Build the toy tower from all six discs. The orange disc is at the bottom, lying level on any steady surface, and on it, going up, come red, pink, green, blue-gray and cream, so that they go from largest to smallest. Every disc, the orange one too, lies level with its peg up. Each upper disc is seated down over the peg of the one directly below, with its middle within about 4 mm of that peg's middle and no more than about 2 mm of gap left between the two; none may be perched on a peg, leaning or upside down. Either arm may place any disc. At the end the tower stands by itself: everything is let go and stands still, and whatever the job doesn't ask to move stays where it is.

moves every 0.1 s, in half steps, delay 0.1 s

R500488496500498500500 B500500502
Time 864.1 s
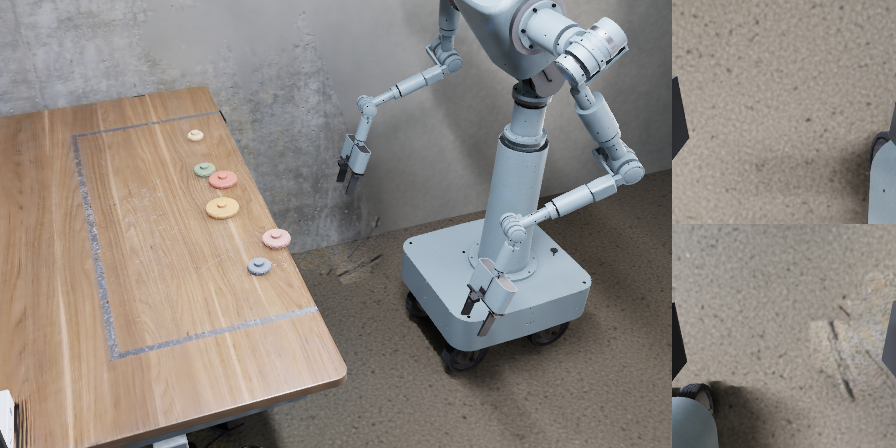C536 R505869813473595487465503594088e601763858 L599870632471595487463501593088e697756666 E500544

R502476486500496500500 L502500505
R498448473501490498500 L502500505
R495424464501486498500 L502500505
R490402455502484501493 L502500505
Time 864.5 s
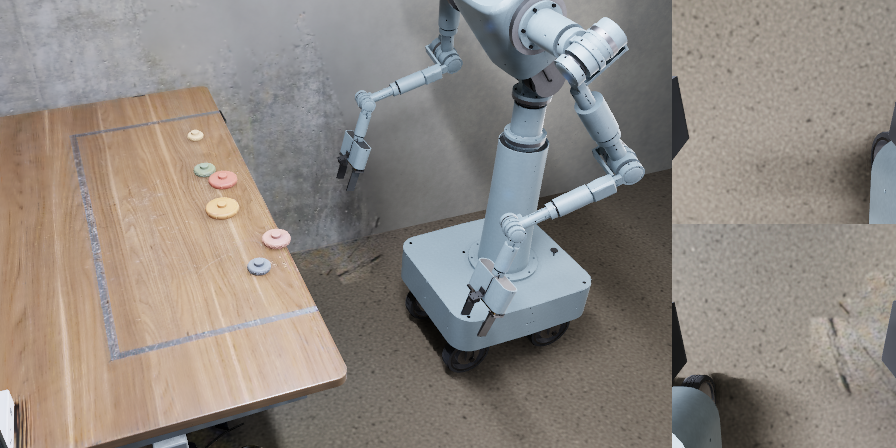C536 R506864811475596487463503593088e601763858 L599870632471595487464501593088e697756666 E500544

R493390449503482499493
R490384446503480499493
R488382445503480499495
R488382445503480499494
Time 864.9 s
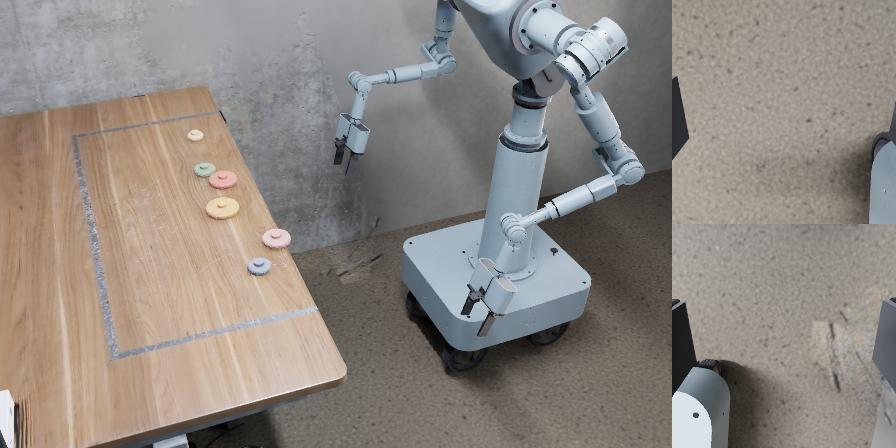C536 R504842802478597486452502587079e597764857 L599870632471595487464501593088e697756666 E500544

R488382443503478499495
R491384442503478499494
R491384442501478498495
R492382441501478498493
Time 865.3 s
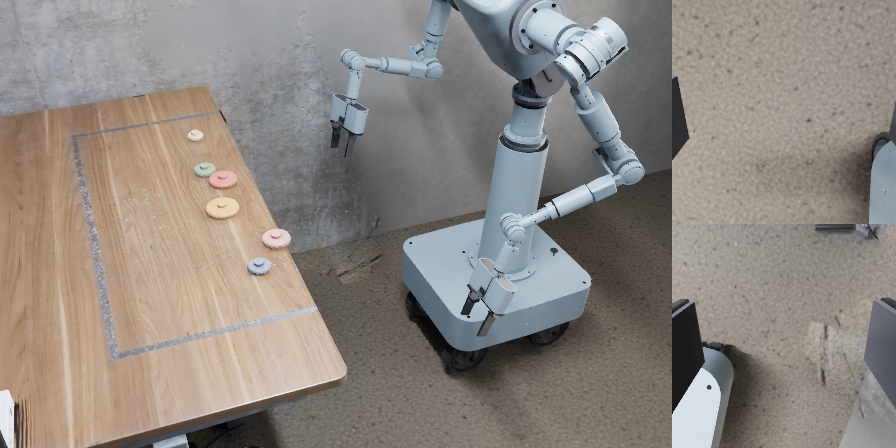C536 R502815791483598487438500578071e581767850 L599870632471595487464501593088e697756666 E500544

R492382441503478499495
R494384439503478499493
R494384439503476499494
R495384438503476499493
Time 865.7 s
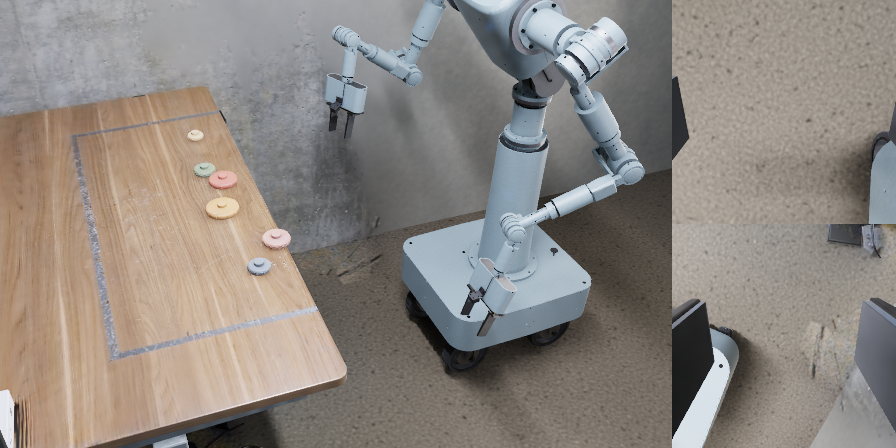C536 R501794782488598488428500570062e564767839 L599870632471595487464501593088e697756666 E500544

R495386438503476499495
R498400445503476499494
R498416452503478499495
R500464468501486498500
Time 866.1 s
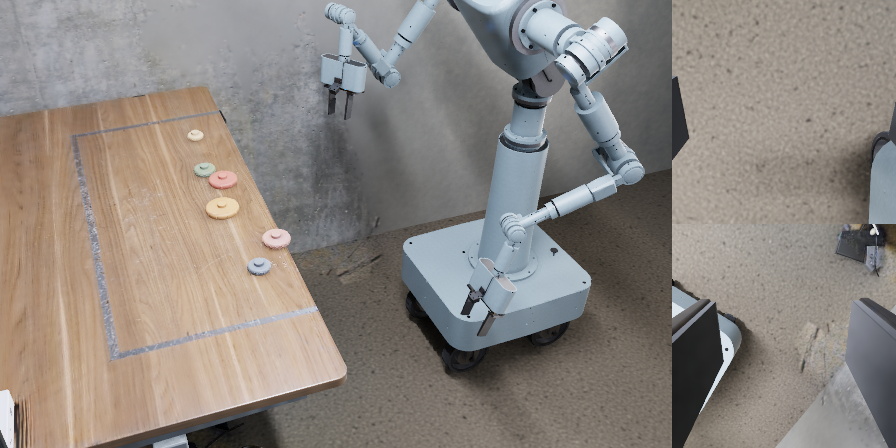C536 R500769769493599489417500555054e542760821 L599870632471595487464501593088e697756666 E500544

R499504480e516502476
R505518493e530510484
R506514496
R505508498
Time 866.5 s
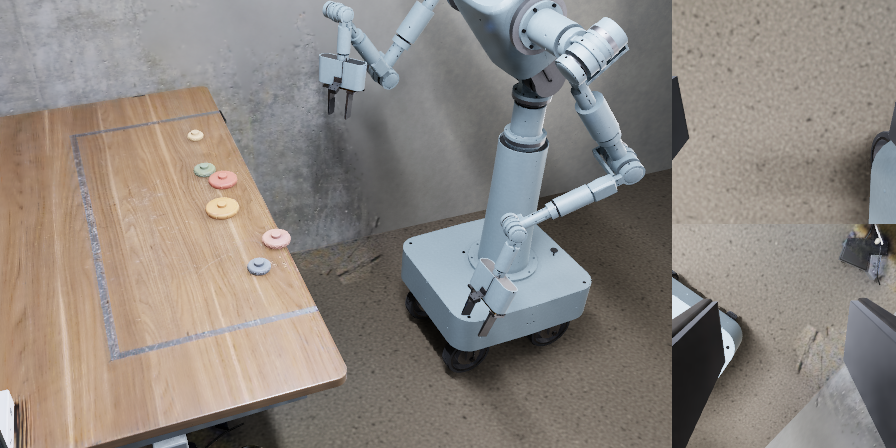C536 R500768765494599489414501551053e541758814 L600870632471595487463501593088e697756666 E500544

R505502498
R505500498
R503500497
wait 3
B505502501
B510504502
B514505503
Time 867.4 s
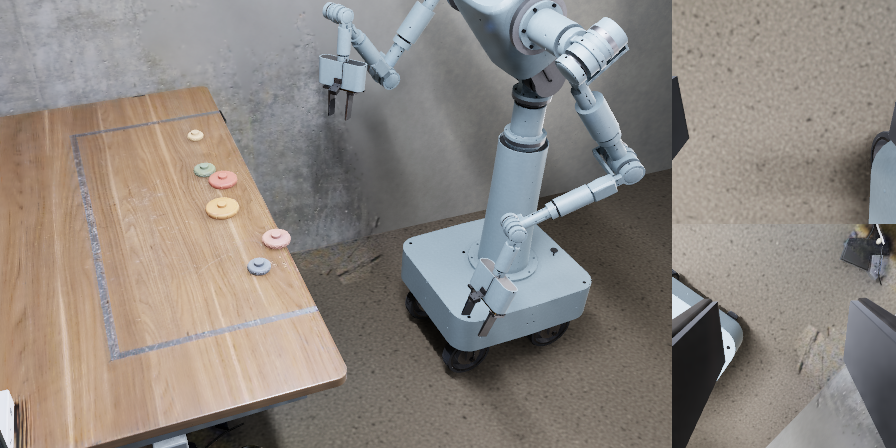C536 R500769765494599489414501551053e541758814 L599870632471595487463501593088e697756666 E500544

B517507503
B518507503
B518508503
B518508502
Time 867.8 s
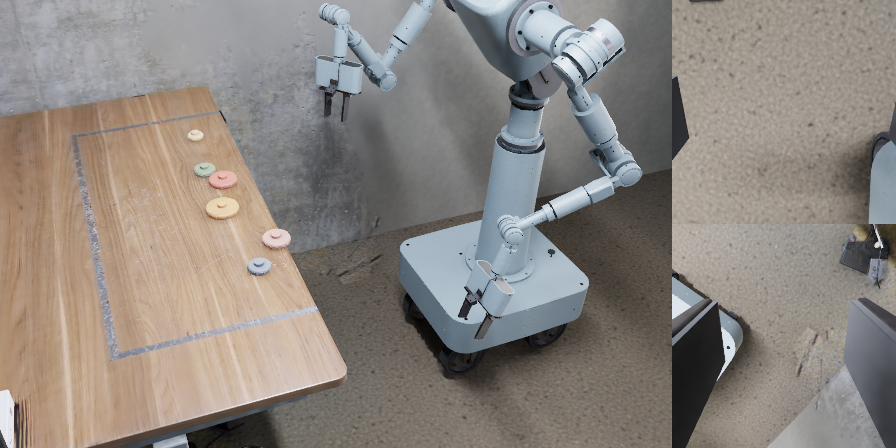C536 R497769762494599489414501551053e538758812 L596870629471595487463501593088e694756663 E500544

B518508503
B518508503
B518507503
B519507503
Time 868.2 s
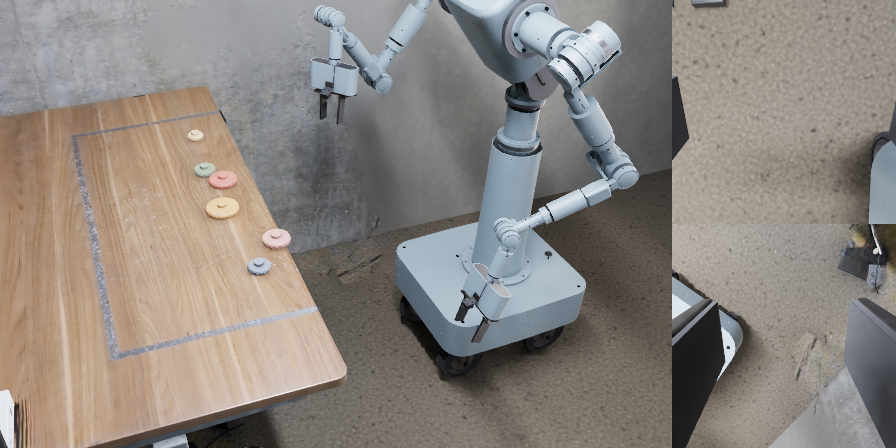C536 R494769758494599489414501550053e535758808 L594870626471595487463501593088e691756661 E500544

B519507503
B519508503
B518508503
B518508503
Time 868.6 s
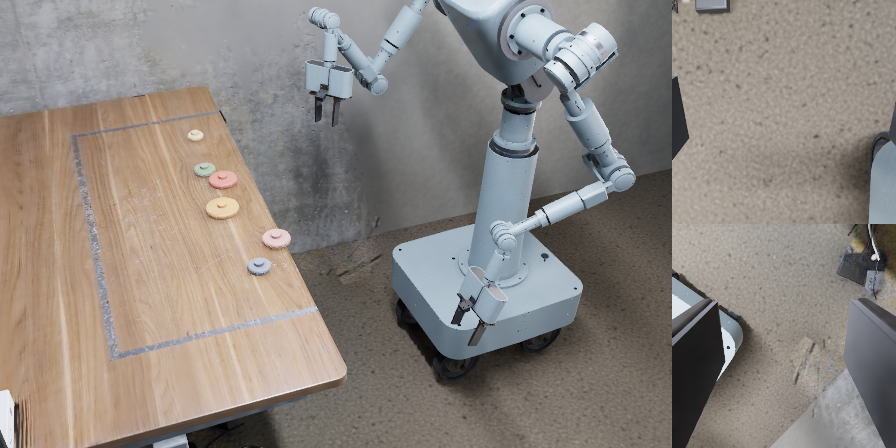C536 R490769754494599489413501550053e530758804 L590870622471595487462501593088e688756657 E500544

B518508504
B518508504
B518508503
B518508503
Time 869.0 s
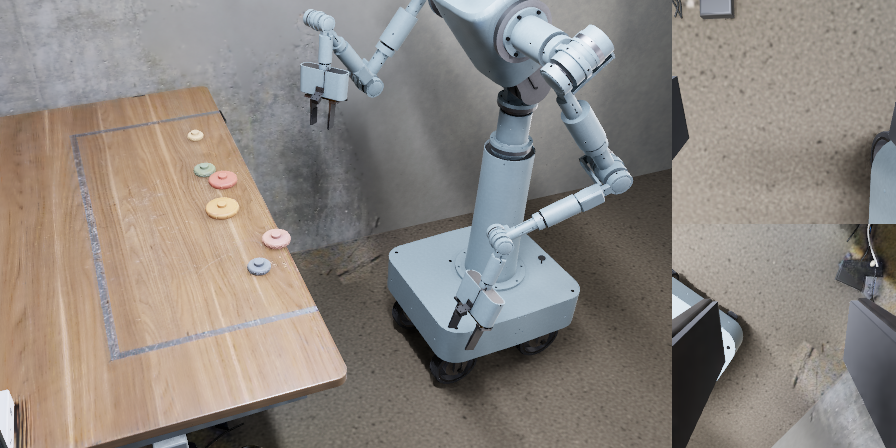C536 R486769749495599489413501549053e526758800 L588870618471595487462501592088e685756654 E500544

B518507503
B519507503
B519507503
B519508503
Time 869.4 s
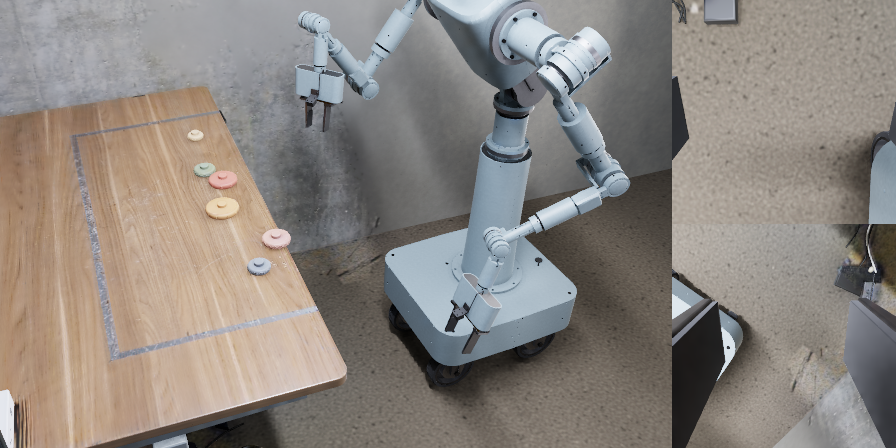C536 R483769745495599489413501549053e523758796 L585870614471595487461501592088e682756651 E500544

B518508503
B518508503
B518508503
B518508503
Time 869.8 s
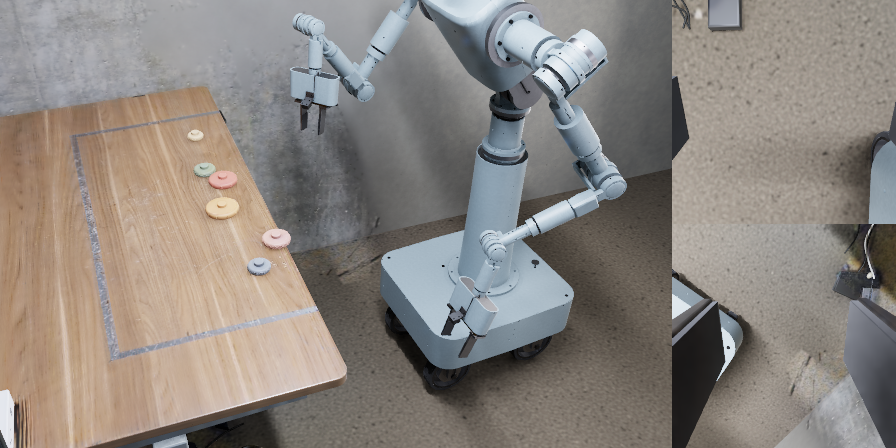C536 R479769740495599489412501548053e519758792 L582870611471595486460501592088e679756648 E500544

B518508504
B518507504
B518507503
B519507503
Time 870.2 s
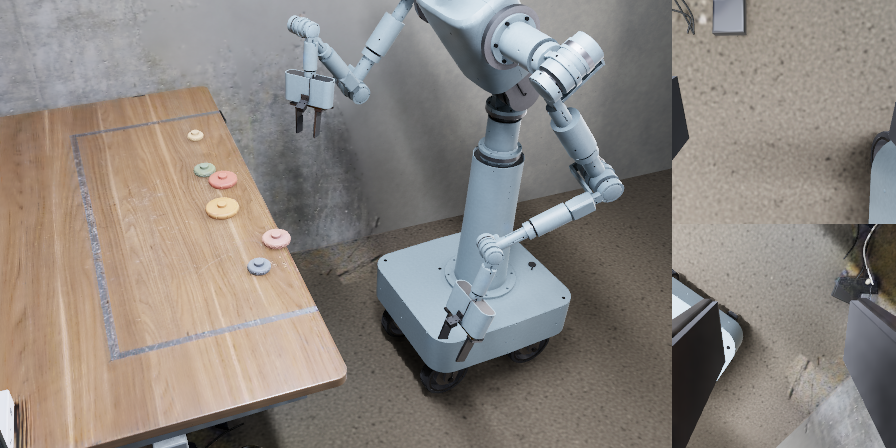C536 R476769736495599489412501548053e515758787 L580870607472595486460501592088e676756645 E500544

B519508503
B519508503
B518508503
B518508503
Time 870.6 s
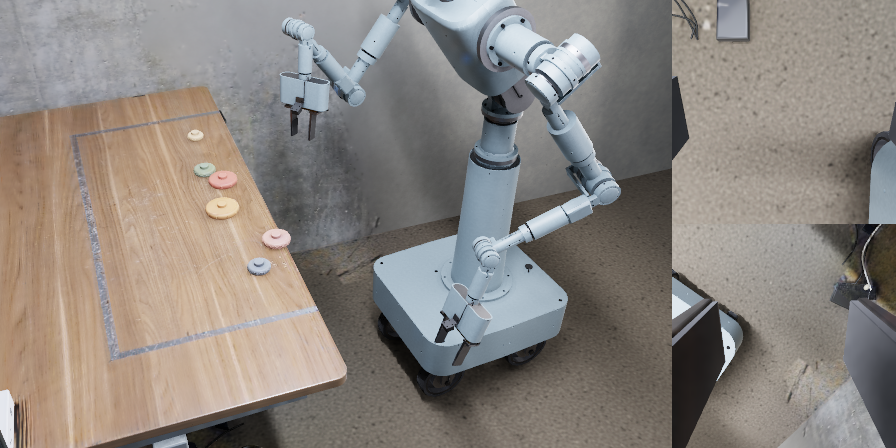C536 R472769732495599488412501547053e511758783 L577870603472595486459501591088e673756642 E500544

B518508503
B518507504
B519507503
B518507503
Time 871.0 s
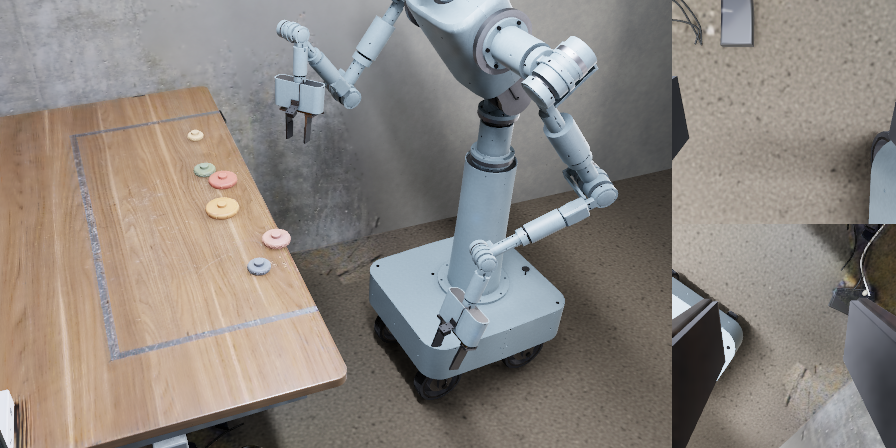C536 R469769727495599488412501547053e507758779 L574870599472595486459501591088e670756638 E500544

B518508503
B518508503
B518508503
B519508504
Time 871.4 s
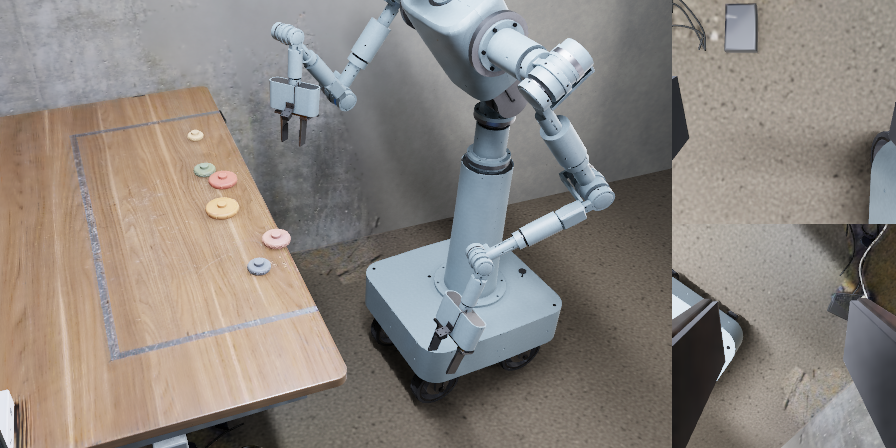C536 R465769723495599488411501546053e504758775 L571870595472595486458501591088e667756635 E500544

B519508503
B519508504
B518508503
B518507503
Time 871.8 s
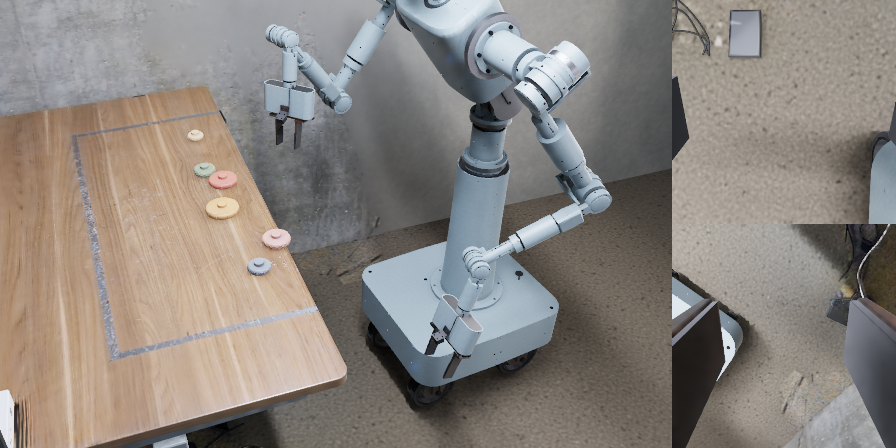C536 R462769718495599488411501545053e500758771 L569870592472595486458501591088e664756632 E500544

B518507503
B518507503
B519508503
B519508504
